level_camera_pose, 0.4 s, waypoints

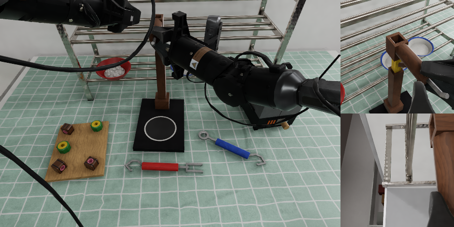R -32 227 452, -68 0 74, -1 100 0, 24. L -82 152 394, 50 43 75, 83 1 -55, 38. Camera 528, 0 72 69, 100 1 0
R492557363432500574499600500024 L480538349550543575583501445038

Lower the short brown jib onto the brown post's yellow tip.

R492558363432500574499600500000 L479538349550543575583501445039
